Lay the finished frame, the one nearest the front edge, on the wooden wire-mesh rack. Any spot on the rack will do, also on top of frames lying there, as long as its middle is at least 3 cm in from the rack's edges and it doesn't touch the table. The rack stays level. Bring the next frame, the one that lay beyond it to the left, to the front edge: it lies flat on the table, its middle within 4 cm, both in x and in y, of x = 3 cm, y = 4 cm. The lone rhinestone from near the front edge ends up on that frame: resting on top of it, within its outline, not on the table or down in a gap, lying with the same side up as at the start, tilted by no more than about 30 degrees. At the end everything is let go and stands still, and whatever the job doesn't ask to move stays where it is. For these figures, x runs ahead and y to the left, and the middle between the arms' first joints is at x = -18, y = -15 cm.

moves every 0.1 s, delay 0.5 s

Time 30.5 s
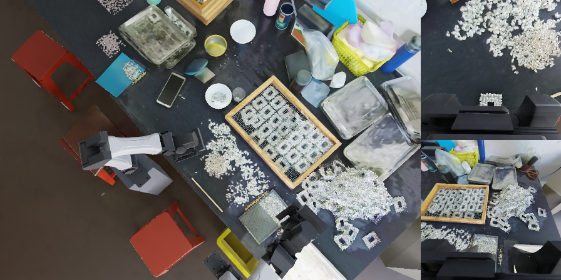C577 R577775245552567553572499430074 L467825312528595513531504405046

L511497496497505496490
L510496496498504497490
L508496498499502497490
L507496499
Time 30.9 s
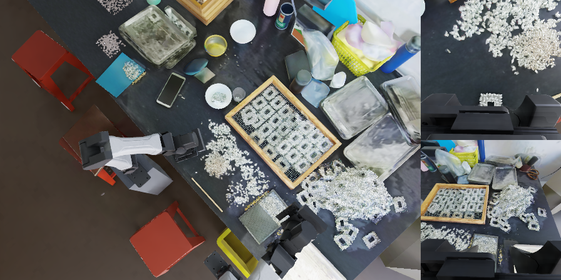C577 R577775245552567553572499430074 L467826312528595513531504405046

L506496500
L505496501
L504496501
L503497501
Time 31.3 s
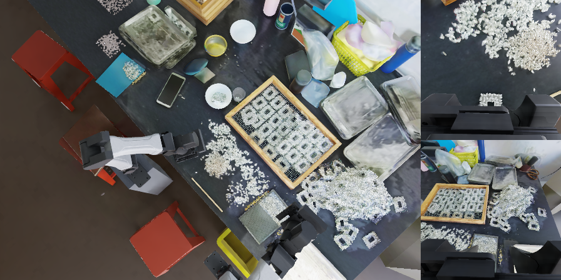C577 R577775245552567553572499430074 L468826311530595510527501404046

hold
hold
hold
L499500501500500500525
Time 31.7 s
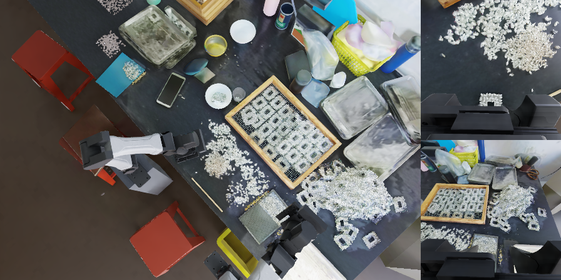C577 R577775245552567553572499430074 L469826311531595510527501404046

L499500501500500500525
L500500501500500500520
hold
hold
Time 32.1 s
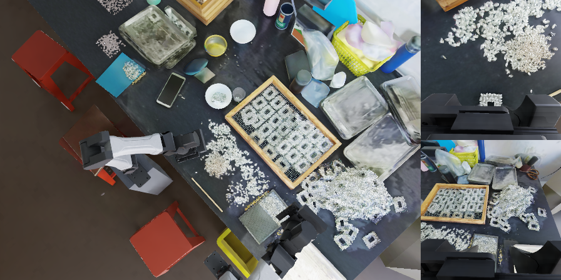C577 R577775245552567553572499430074 L470825311532594510527501404046

hold
hold
hold
hold
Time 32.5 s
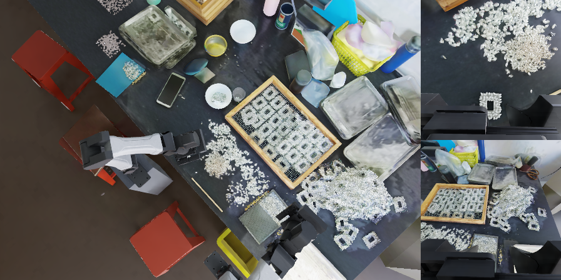C577 R577775245552567553572499430074 L470825311532594510527501404071

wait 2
L500493499
L500486499
L499478499
L493473499
L488473497499499504500
L485475496499500505500
L486483491498500508500
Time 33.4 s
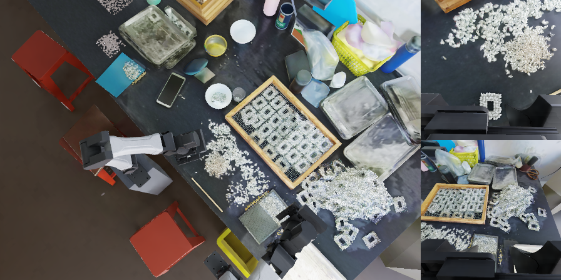C577 R577775245552567553572499430074 L471824311533594510526501404070

L487489488497499511500
L492495480496499514500
L496501475496498517500
L500507468496497519460
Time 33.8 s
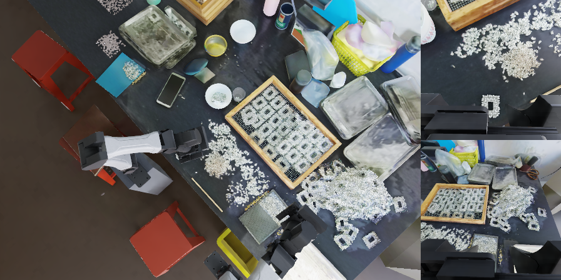C577 R577775245552567553572499430074 L475816312537592511526501404070

L502509465497495520460
L496507475498494516462
L495505480499493515483
L494504482500493516500
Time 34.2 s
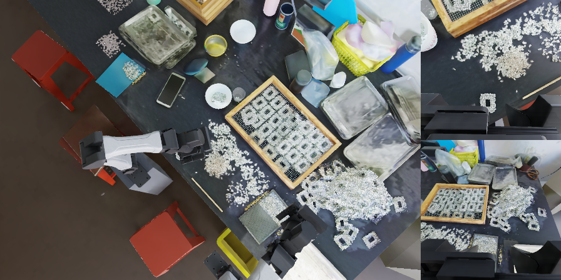C577 R577775245552567553572499430074 L477811309534594508523500403070

L497505482500493518500
L497508481499495519500
L490510487500495518500
L487510491500495517500
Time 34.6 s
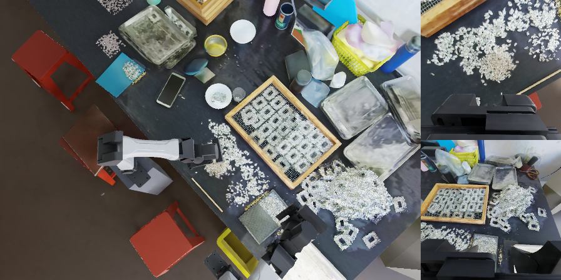C577 R577775245552567553572499430074 L483812298523597503520498402016

L485511493500495514500
L486513494500496511500
L486514495500496509500
L486514495500497508500
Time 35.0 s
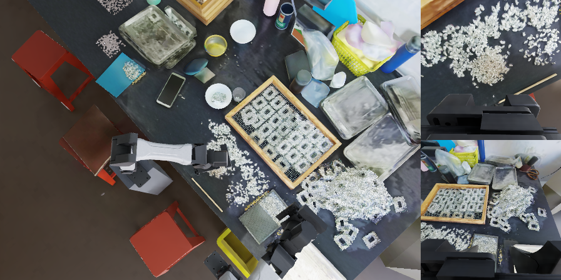C577 R577775245552567553572499430074 L488814292511599501523499403018

L487513496500497507500
L487515496500497507500
L487517497500497506500
L487518497500497506500
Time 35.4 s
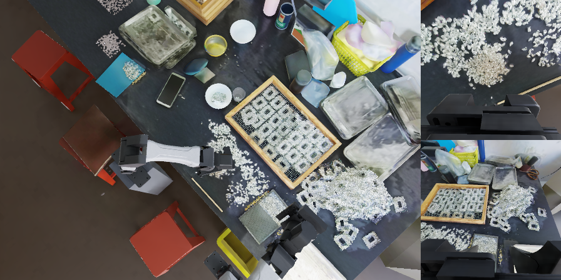C577 R577775245552567553572499430074 L488816291505600501524500403018

L488517497500497506500
L490515497500497505500
L490513497500497504500
L490512497500497504500
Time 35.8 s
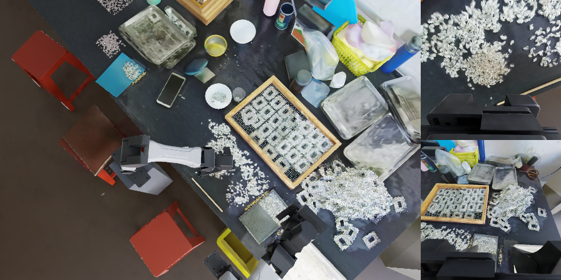C577 R577775245552567553572499430074 L488818291504600501525500403018

L489511497500497505500
L489510497500498505500
L489510497500498505500
L490508498500498504500
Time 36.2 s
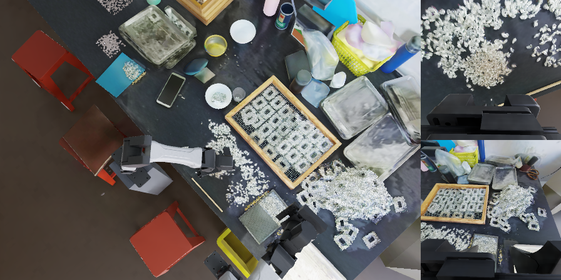C577 R577775245552567553572499430074 L487820291503600501525501403018

L494505498500498503500
L498502499
hold
hold
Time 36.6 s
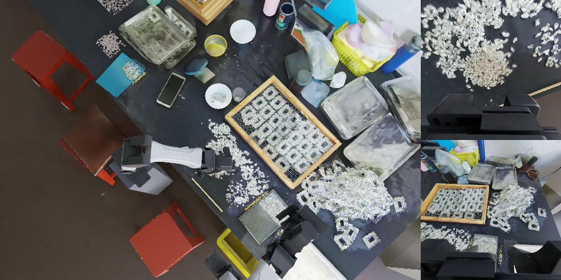C577 R577775245552567553572499430074 L487821290502600501525501403018

hold
L500503499500503500500
L500507499500504500500
L500508499500505500500
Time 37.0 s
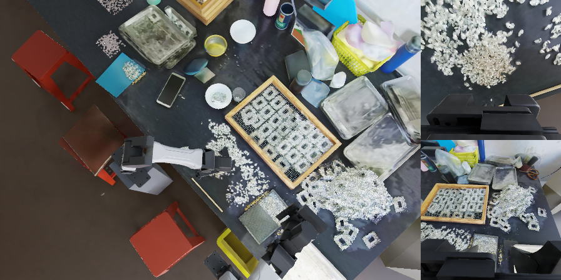C577 R577775245552567553572499430074 L485823290499600502527502404018

L499509500500506500500
L500509500500507500500
L501508501500506499500
L501507501500505499500
L501505502500504499500
